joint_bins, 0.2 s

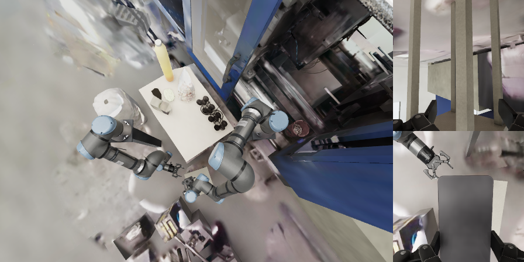R joints 52 -154 -89 -27 90 119, -439 16 837, -1 0 -100, 39 -92 0, 72. L joints -218 -229 -40 -105 -107 -4, -357 128 396, -33 -91 -23, 94 -34 0, 88. Camera -197 -26 2188, 17 0 -99, -2 -100 0

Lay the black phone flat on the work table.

121 131 124 129 128 132 91 128 128 128 128 128 128 255
